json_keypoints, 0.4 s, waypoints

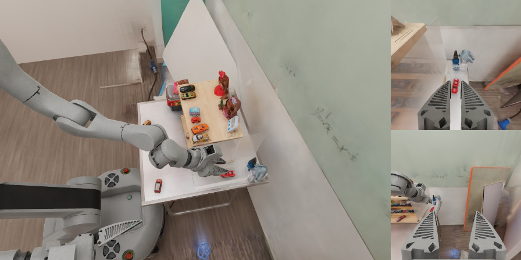R 338 -274 313, 93 -4 -37, -3 -100 1, 119. L 672 -30 125, 67 2 -74, 3 -100 0, 32. Camera 482 -331 963, 11 52 -85, 98 -21 0
{"right": {"points": [226.2, -269.8, 357.3, 339.9, -204.4, 312.0, 335.3, -343.6, 313.7]}, "left": {"points": [592.0, -33.1, 214.6, 673.0, -56.1, 125.2, 671.4, -4.5, 125.4]}}

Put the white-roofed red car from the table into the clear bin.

{"right": {"points": [226.2, -269.8, 357.3, 339.9, -204.6, 312.0, 335.3, -343.5, 313.7]}, "left": {"points": [432.6, -30.3, 197.5, 526.2, -57.3, 122.9, 527.1, -6.0, 123.2]}}
